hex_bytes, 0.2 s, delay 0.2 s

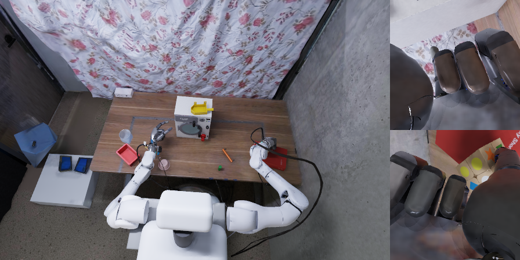R 523 1270 613, 48 85 -22, -61 15 -78, 46, tips -67 -134 233, -68 -195 233, -25 -141 141, -5 -144 132, 11 -151 128. L -150 1197 742, 91 -7 41, -33 46 82, 74, tips -79 123 217, -85 213 220, -35 149 125, -21 153 116, -2 162 108. Camera 1383, 2 86 52, 100 -2 0

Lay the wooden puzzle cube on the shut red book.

9066AF8F976981D904A6B8008008008008008008008008008008008008008008007AA60D8CB67384F94986882084B7FD82B7A7801800800800800800800800800800
